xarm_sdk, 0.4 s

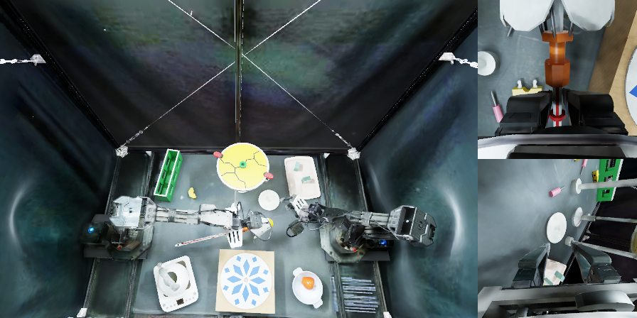R 140 -213 75, 36 66 -66, 39 54 75, 44. L 8 8 111, 1 -14 -99, -98 -19 2, 10. Camera -204 -2 1250, 43 0 -90, 1 -100 1
right.set_servo_cartesian([140.2, -213.4, 75.2, 131.5, -3.7, 147.9])
right.set_gripper_position(556)
left.set_servo_cartesian([7.9, 8.4, 111.5, 178.9, -7.7, -78.9])
left.set_gripper_position(126)

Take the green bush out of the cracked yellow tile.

right.set_servo_cartesian([154.1, -204.3, 109.4, 136.7, -13.9, 137.1])
right.set_gripper_position(563)
left.set_servo_cartesian([-5.5, 11.3, 70.0, 180.3, -5.1, -80.0])
left.set_gripper_position(0)
